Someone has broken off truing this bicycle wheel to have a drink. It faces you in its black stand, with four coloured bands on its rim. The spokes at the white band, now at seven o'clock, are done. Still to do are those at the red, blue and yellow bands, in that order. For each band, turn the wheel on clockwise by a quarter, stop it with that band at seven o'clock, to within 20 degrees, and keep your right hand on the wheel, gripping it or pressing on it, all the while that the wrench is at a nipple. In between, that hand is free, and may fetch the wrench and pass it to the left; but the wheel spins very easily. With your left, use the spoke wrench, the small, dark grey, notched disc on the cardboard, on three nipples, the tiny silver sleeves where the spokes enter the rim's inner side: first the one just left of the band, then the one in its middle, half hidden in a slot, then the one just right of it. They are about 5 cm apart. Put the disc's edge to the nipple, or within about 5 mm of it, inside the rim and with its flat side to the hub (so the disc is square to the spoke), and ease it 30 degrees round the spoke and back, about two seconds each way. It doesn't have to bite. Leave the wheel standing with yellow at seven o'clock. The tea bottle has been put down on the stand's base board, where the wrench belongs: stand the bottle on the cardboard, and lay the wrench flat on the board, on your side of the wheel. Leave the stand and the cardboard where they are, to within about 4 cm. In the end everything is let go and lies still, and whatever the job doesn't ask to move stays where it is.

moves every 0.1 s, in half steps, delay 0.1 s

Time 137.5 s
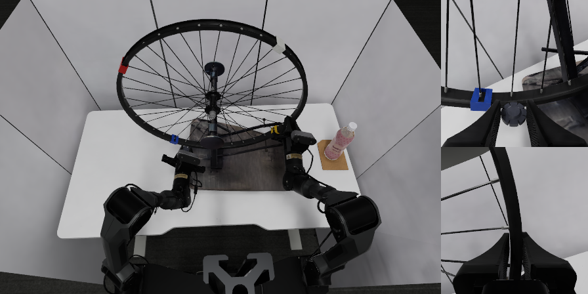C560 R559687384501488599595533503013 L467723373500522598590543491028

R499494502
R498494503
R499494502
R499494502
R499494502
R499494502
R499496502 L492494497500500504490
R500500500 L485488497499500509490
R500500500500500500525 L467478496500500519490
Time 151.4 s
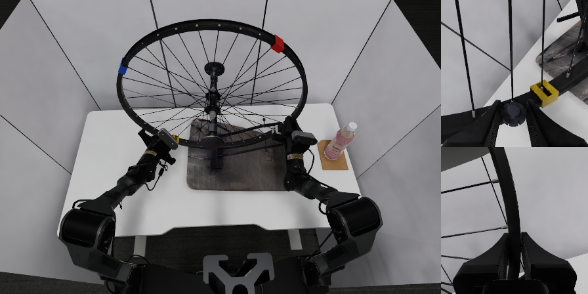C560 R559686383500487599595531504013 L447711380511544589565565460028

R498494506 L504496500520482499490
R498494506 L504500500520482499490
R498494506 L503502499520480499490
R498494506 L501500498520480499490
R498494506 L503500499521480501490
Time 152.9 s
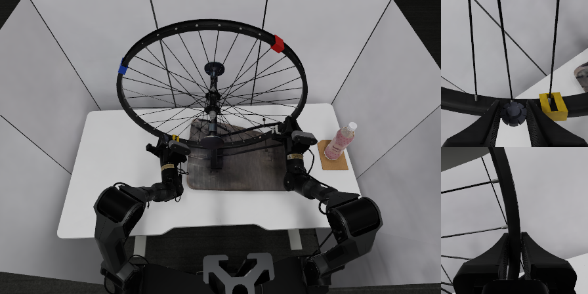C560 R559686383500487599595531504013 L448713380478511597571570508028

R498494506 L503494492504496498490
R498494506 L514502485504498493490
R498494506 L526510478503500488490
R498494506 L540522478503500481490
R498494506 L551536480503500473490
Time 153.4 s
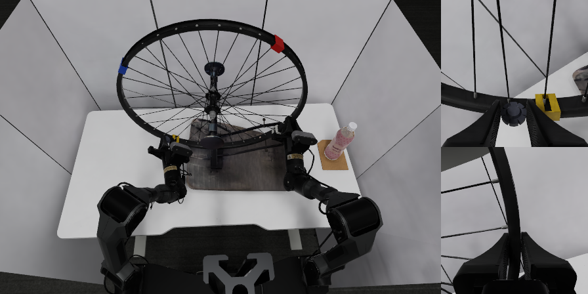C560 R559686383500487599595531504013 L452714378477510597575566511028

R498494506 L545532486502498475490
R498494506 L536520492503498481490
R498494506 L520504499505498489490
R498494506 L512496500504498493490
R498494506 L506492502505498496490
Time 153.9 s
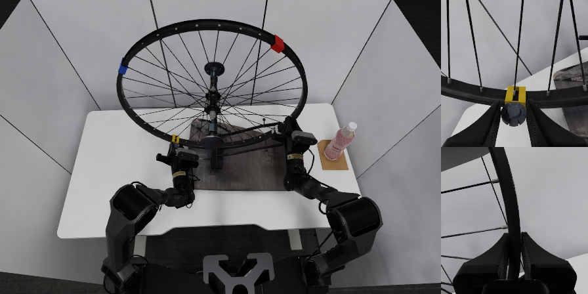C560 R559686383500487599595531504013 L457720376478514597581557511028

R498494506 L506492502
R498494506 L506492502
R498494506 L506492499
R498494506 L506492499
R498494506 L503496499
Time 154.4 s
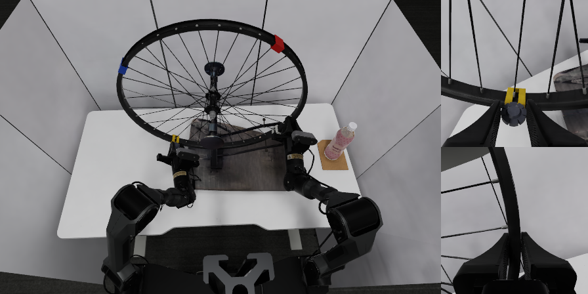C560 R559686383500487599595531504013 L458719376478513597582556512028

R498494506
R498494506
R498494506
R498494506
R498494506
R498494506 L500500507
R498494506 L500498512502502501490
R498494506 L497498519
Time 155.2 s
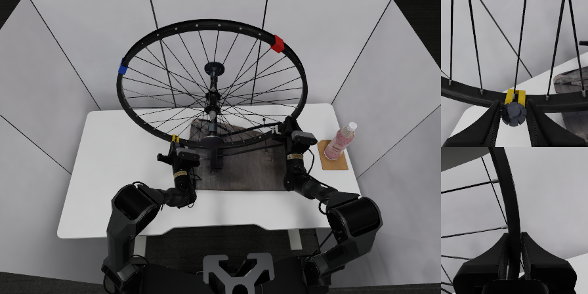C560 R559686383500487599595531504013 L458719377477512597582556512028

R498494506 L497500524
R498494506 L493502522
R498494506 L495504516
R498494506 L497506508496504502490
R498494506 L498506506494506501490
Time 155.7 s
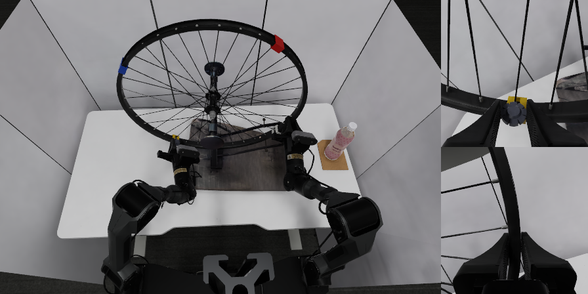C560 R559686383500487599595531504013 L458718380478510597582556513028

R498494506 L500506504492510502490
R498494506 L498504503490512501490
R498494506 L496502500487516501490
R498494506 L494502498486520503490
R498494506 L494502498483522504490
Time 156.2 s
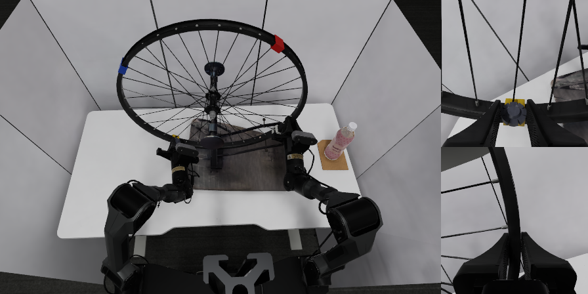C560 R559686383500487599595531504013 L458718380484514598583556506028

R498494506 L495504497483524504490
R498494506 L495504497482524503490
R498494506 L496504495482524503490
R498494506 L496504495482524503490
R498494506 L494506494482524503490
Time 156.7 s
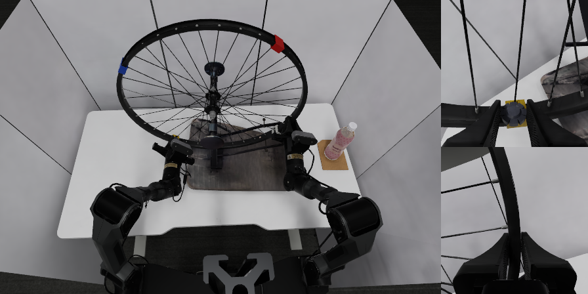C560 R559686383500487599595531504013 L457717381499523597582556488028

R498494506 L494506494481524504490
R498494506 L494506494482524505490
R498494506 L495506492482524505490
R498494506 L494504494483522504490
R498494506 L494502494483518504490
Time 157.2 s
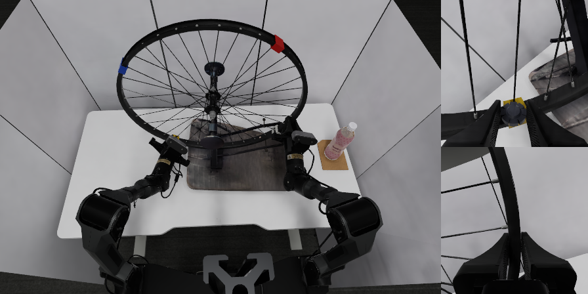C560 R559686383500487599595531504013 L457718381514534593578555469028

R498494506 L495498497486516503490
R498494506 L496496500491512503490
R498494506 L493494500493508503490
R498494506 L494496498498502503490
R498494506 L494496498
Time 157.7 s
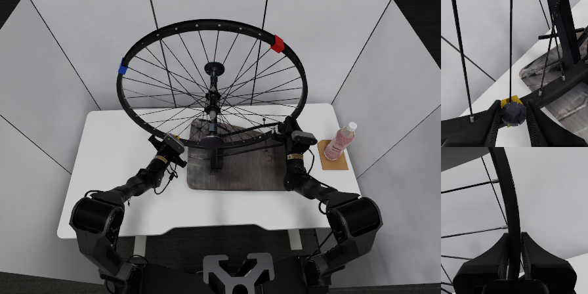C560 R559686383500487599595531504013 L457718380522541588573553457028

R498494506 L494496498504494500490
R498494506 L493496500507490500490
R498494506 L497496498511486498490
R498494506 L497506493512482500490
R498494506 L497512493512480500490
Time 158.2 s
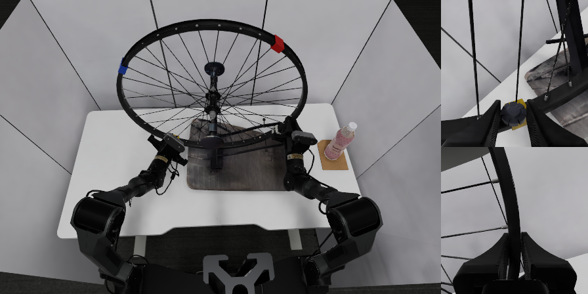C560 R559686383500487599595531504013 L457716381517536592577554465028

R498494506 L495512492511478502490
R498494506 L494510494511478502490
R498494506 L494508494512478503490
R498494506 L494508494512478503490
R498494506 L494508494513476501490
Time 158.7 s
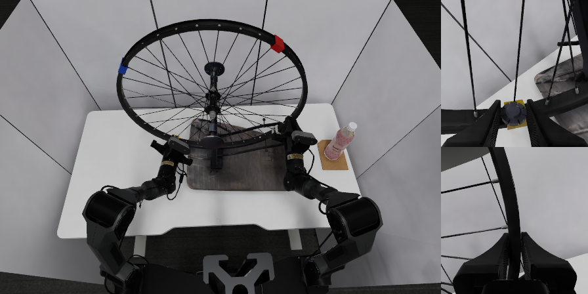C560 R559686383500487599595531504013 L457717381504526596581555482028

R498494506 L494508494513476501490
R498494506 L496504495513478501490
R498494506 L497500498513478501490
R498494506 L499498502513480501490
R498494506 L499498502512482500490
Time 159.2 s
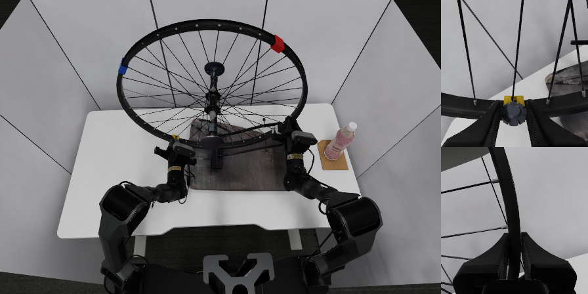C560 R559686383500487599595531504013 L458719380488517598583556500028

R498494506 L497498501511484502490
R498494506 L498498499508488503490
R498494506 L498498499505492503490
R498494506 L500498496
R498494506 L501498491
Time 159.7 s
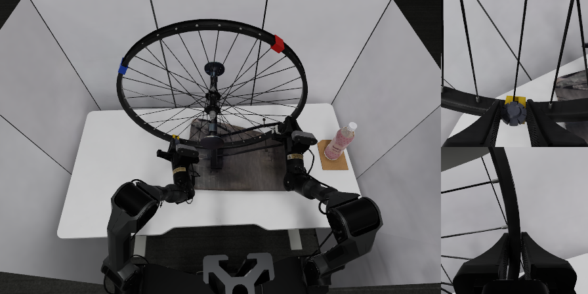C560 R559686383500487599595531504013 L458719380479511597582555511028

R498494506 L512504484498504496490
R498494506 L521510478495508492490
R498494506 L536520478492514483490
R498494506 L546528480489520476490
R500494504 L543528485489518476490
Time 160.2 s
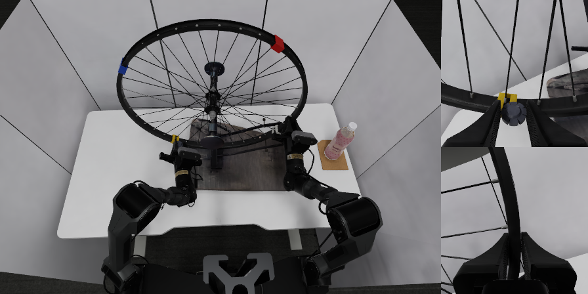C560 R559686383500487599595531504013 L462720378483513598586550508028

R498494506 L536522488490516482490
R498494506 L523514491492512490490
R498494506 L512510493495508497490
R498494506 L506506494496504500490
R498494506 L503504495
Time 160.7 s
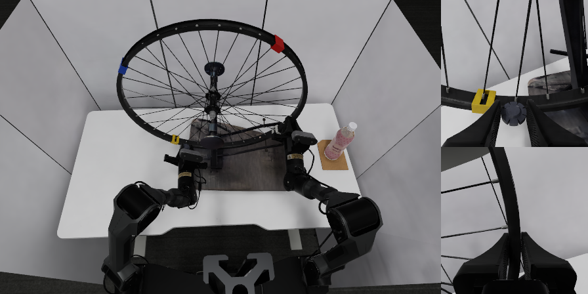C560 R559686383500487599595531504013 L467723377491518598591542501028

R498494506 L502504494
R498494506 L500504496
R500494504 L500504496
R498494506 L500502496
R498494506
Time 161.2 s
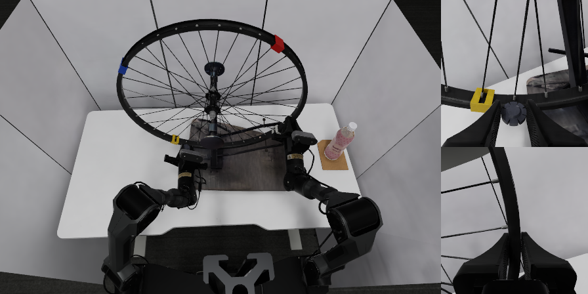C560 R559686383500487599595531504013 L467723376492519598591541499028

R498494506
R498494506
R500494504
R498494506
R498494506 L500500507
R498494506 L501502513502498501490
R498494506 L500502522
R498494506 L500502529503496502490
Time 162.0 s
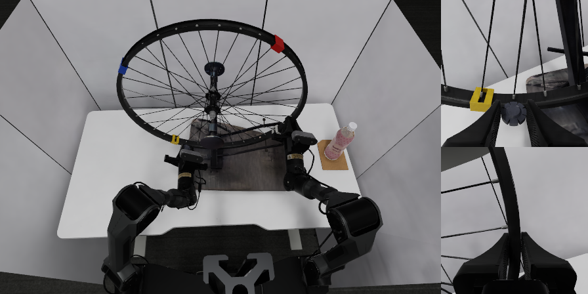C560 R559686383500487599595531504013 L467724376492519598591542499028

R498494506 L497504527
R498494506 L496504521
R498494506 L493504515
R498494506 L495502511500500500490
R498494506 L495500511498506499490
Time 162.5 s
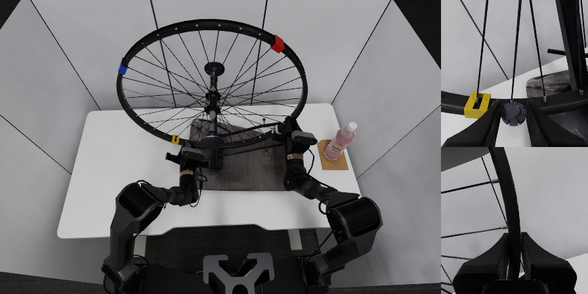C560 R559686383500487599595531504013 L468724379492519598590543499028

R498494506 L495500508496510500490
R498494506 L493500507493514500490
R498494506 L492498505491518499490
R498494506 L492498505491520499490
R498494506 L492498505489522498490
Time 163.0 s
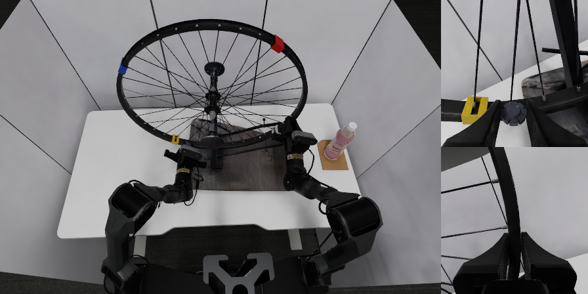C560 R559686383500487599595531504013 L468724379501523597589544489028

R498494506 L492500505488522500490
R498494506 L492500505488522500490
R498494506 L492500505490522501490
R498494506 L491500503491522499490
R498494506 L491500503489522498490
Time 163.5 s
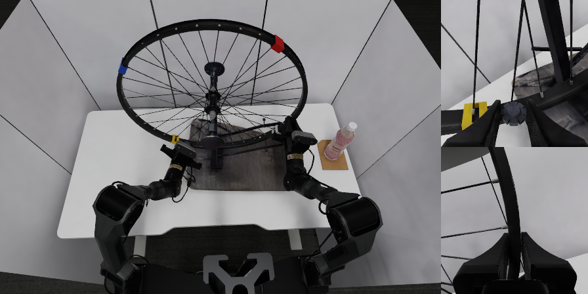C560 R559686383500487599595531504013 L467724380517530594585543470028

R498494506 L492498502488522500490
R498494506 L493498503488520500490
R498494506 L494498506490520501490
R498494506 L495494508493516500490
R498494506 L494490510494514498490
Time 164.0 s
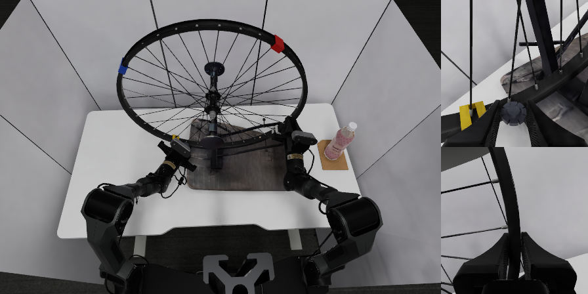C560 R559686383500487599595531504013 L466725379533539586577541451028

R498494506 L495488511497510498490
R498494506 L492488512
R498494506 L494488513
R498494506 L494488513502494497490
R498494506 L494488513506490494490
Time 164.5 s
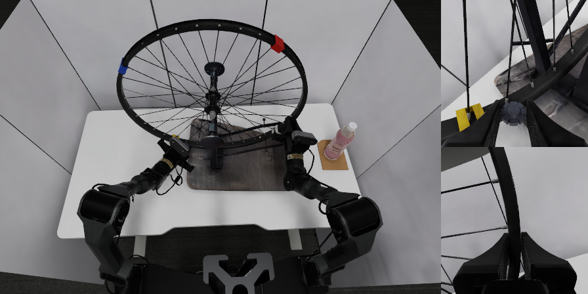C560 R559686383500487599595531504013 L466725379538542583574539446028

R498494506 L492488512508486495490
R498494506 L497490508510482495490
R498494506 L502494504512480496490
R498494506 L502500501512476496490
R498494506 L500506500511474498490
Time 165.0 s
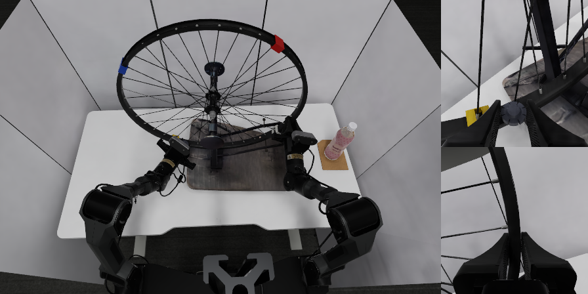C560 R559686383500487599595531504013 L466722380529535589581540458028

R498494506 L500508500511474498490
R498494506 L497508501511474498490
R500494504 L497506501510474499490
R498494506 L496506500512472500490
R498494506 L497506501512472500490
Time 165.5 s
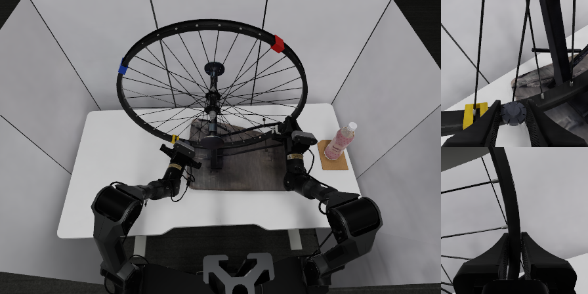C560 R559686383500487599595531504013 L467723380515530594587541473028

R498494506 L498502503513474499490
R498494506 L497498505513474499490
R498494506 L498496506514474500490
R498494506 L500496504513478499490
R500494504 L498498503510480499490
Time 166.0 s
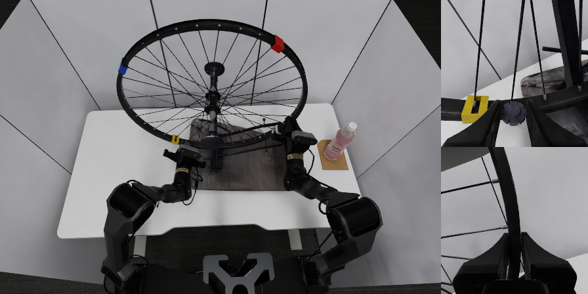C560 R559686383500487599595531504013 L467724380499523597590542491028

R498494506 L498498503508486498490
R498494506 L498498503507488500490
R498494506 L499498497504494500490
R500494504 L499496490
R498494506 L498494477501504503490
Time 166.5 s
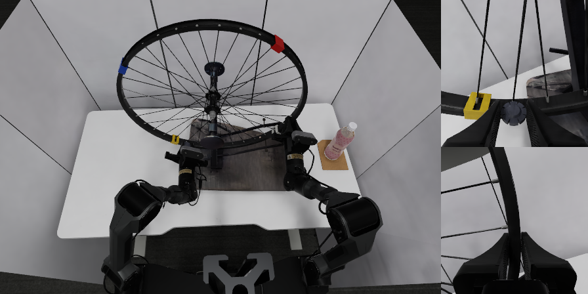C560 R559686383500487599595531504013 L467724379492520598591542499028

R498494506 L495492463498510503490
R498494506 L493492462496514502490
R498494506 L496494469496516500490
R498494506 L499500483496512500490
R498494506 L498502492496506500490
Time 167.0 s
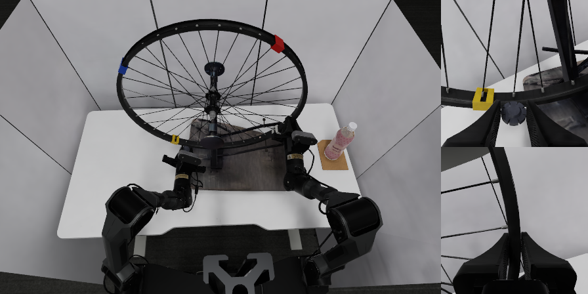C560 R559686383500487599595531504013 L467722373499521598590543491028

R498494506 L497504498
R498494506 L494504498
R498494506 L493504500
R498494506 L493504500
R498494506 L496502500
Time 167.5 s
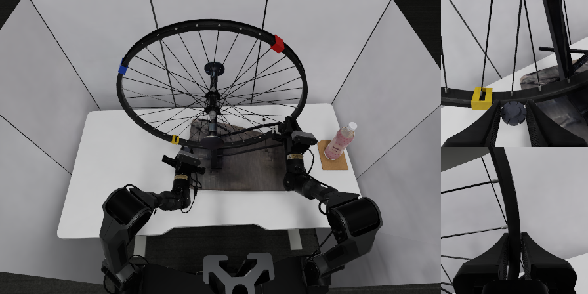C560 R559686383500487599595531504013 L467723373501523597590543489028

R498494506
R498494506
R498494506
R498494506
R498494506
R498494506
R498494506 L507512497499504494490
R498494506 L512524493494508491490
R498494506 L525552483485516479490
R498494506 L538578474475524469490
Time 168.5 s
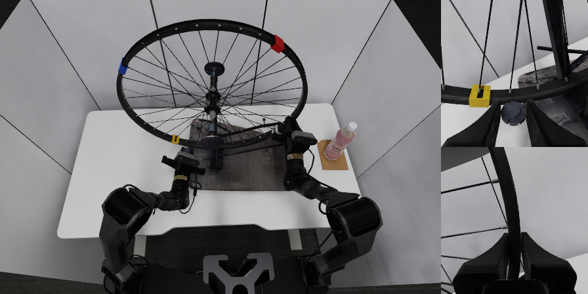C560 R559686383500487599595531504013 L468724372504524597591539486028

R500494504 L550600466464530463490
R498494506 L556606460459532460490
R498494506 L549598465465526466490
R498494506 L541586469471522472490
R498494506 L525566480482514484490
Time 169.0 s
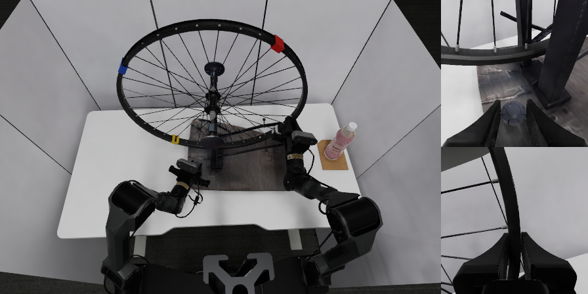C560 R559686383500487599595531504013 L477743364532542585592507462028

R500494504 L514550490492506490490
R498494506 L506532499
R498494506 L501518503
R500494504 L500508504
R500494504 L501502506
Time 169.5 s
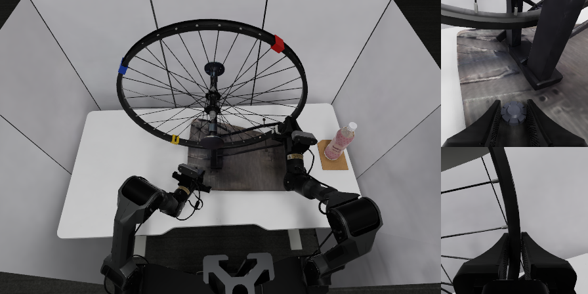C560 R559686383500487599595531504013 L479751363536545582591501460028

R498494506 L501500506
R498494506 L502500504
R498494506 L502500504
R498494506 L502500504
R498494506 L500498504
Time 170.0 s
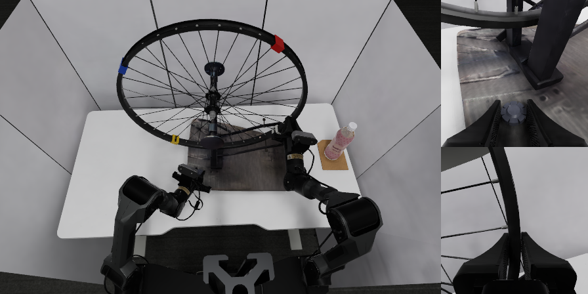C560 R559686383500487599595531504013 L479751363536545582591501460028

R498494506 L500498504
R500494504
R498494506
R498494506
R498494506
R498494506
R498494506
R499498502 L500500500500500500519
R500500500500500500500 L500500500500500500519
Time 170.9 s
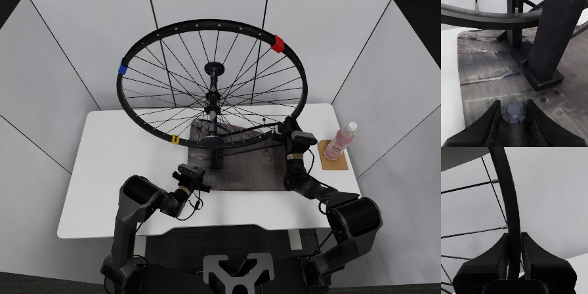C560 R559686383500487599595531504013 L479751363536544583592501460031

R500500500500500500525 L500500500500500500515
R500500500500500500525
R500498500500500500515
hold
hold
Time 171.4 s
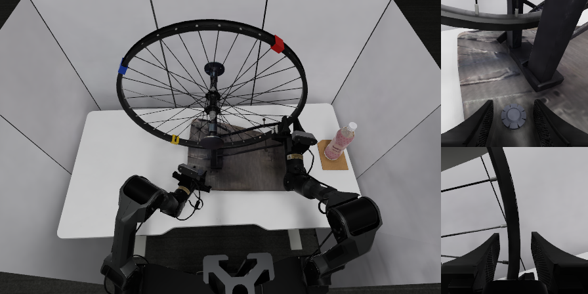C560 R559687384500488599595532504037 L479751363536544583592501460046

R500496500
R500496500
R499498490 L499498494
R500500481 L497494491
R498504458 L491482480499500502500
R499506438 L485470471496500502500
R499500421497498498508 L481454459490500505500
R500496412492496497508 L479448451483500508500
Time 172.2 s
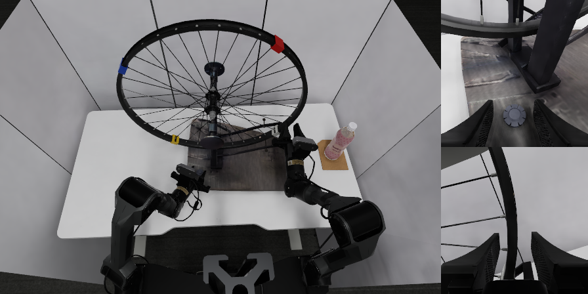C560 R559688377500489599594533503039 L477746361536543583592501460046

R500494422488496497509 L479448448476500511500
R498500437485496497506 L480450449474502512500
R498506463488498497500 L485466457476502511500
R499508480492498497500 L490480463479502510500
R498508492 L496496473486502507500
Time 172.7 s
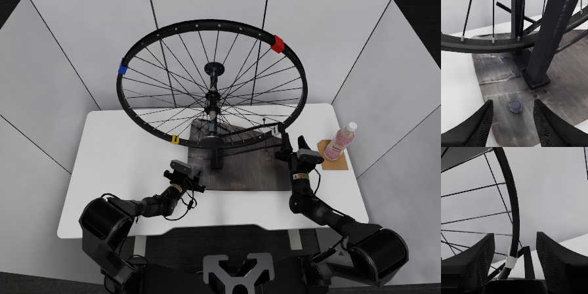C560 R559686365498495600594533504050 L473734355533554577592501460046

R499506494 L501500484492502505500
R499504494 L505500492
R499502494 L507498493
R499502494 L506498494
L506498494
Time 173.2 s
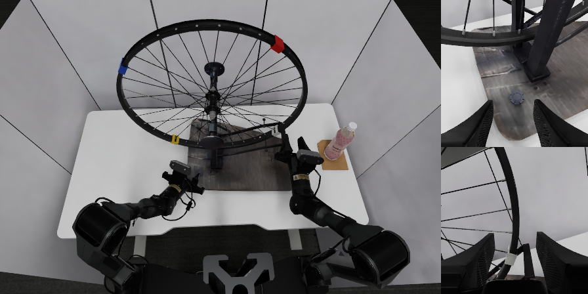C560 R559687364497497600595532504050 L473734353531558575592502460046

L506498494
L504498498
hold
hold
hold
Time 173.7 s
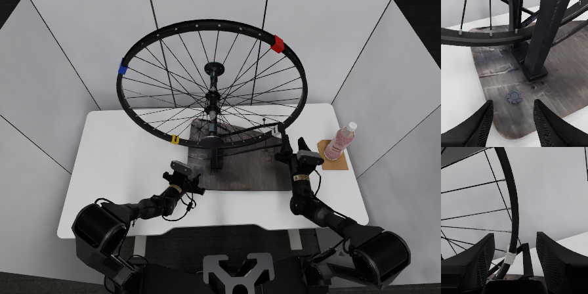C560 R559687364497497600595532503050 L473734352532559574591502460046

hold
hold
hold
hold
hold
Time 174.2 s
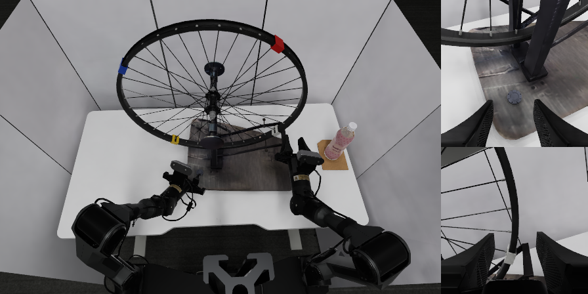C560 R559687364497497600595532503050 L473733352532559574591502460046

hold
hold
hold
hold
hold
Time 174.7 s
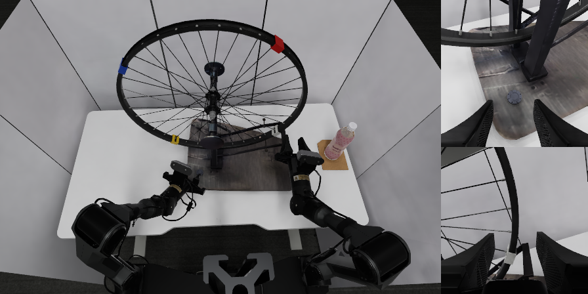C560 R559687364497497600595532503050 L473733352532559574591502460046

done
